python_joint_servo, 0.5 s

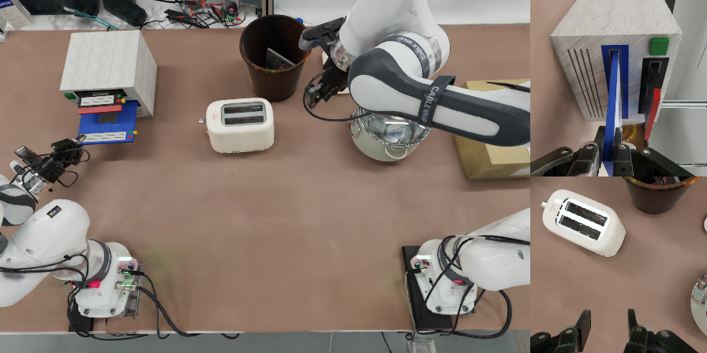R joints 27 -14 17 -121 10 120 11, 362 -120 381, 6 20 -98, 52 -85 -14, 41. L joints 52 31 2 -145 -90 92 88, 411 645 98, 82 -57 -5, 5 -2 100, 9. Camera -94 17 1061, 35 0 -94, -1 -100 -1
right.servo_j([0.471, -0.238, 0.298, -2.112, 0.179, 2.093, 0.189])
right.gripper.move(0.041)
left.servo_j([0.907, 0.549, 0.037, -2.532, -1.563, 1.599, 1.542])
left.gripper.move(0.009)

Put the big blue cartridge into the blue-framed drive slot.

right.gripper.move(0.040)
left.servo_j([0.892, 0.584, 0.004, -2.484, -1.625, 1.605, 1.521])
left.gripper.move(0.000)
